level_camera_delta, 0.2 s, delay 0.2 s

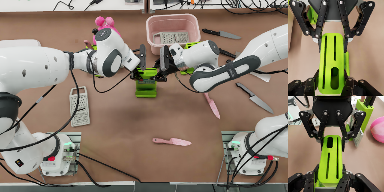R 36 853 417, -70 71 0, 1 0 100, 49. L -30 852 417, 38 93 -1, -2 0 -100, 49. Camera 1035, -1 95 32, 100 1 0

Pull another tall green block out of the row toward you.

R506499496500501501460 L503498494499500501460
